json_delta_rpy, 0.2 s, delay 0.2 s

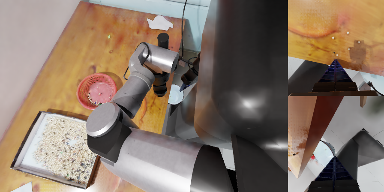R 24 -147 -53, 37 32 -87, -67 -56 -49, 3. L 137 -92 22, -9 -3 -100, 30 -95 0, 2. Camera 159 193 689, 7 -33 -94, -98 -20 0

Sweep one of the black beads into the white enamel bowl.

{"right": {"grip": 0.00}, "left": {"position": {"x": -8.0, "y": -2.3, "z": 0.5}, "rotation": {"roll": -0.8, "pitch": 0.3, "yaw": -0.3}}}
